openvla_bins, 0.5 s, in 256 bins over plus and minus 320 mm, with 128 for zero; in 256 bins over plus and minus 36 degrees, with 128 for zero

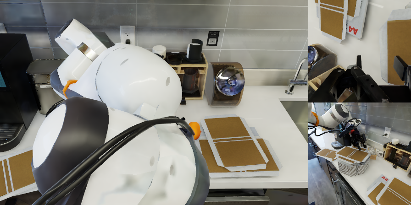R -37 -8 881, 56 52 64, -77 60 19, 55. Camera 777, 2 -79 -62

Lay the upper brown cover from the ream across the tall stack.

173 133 157 129 146 133 159
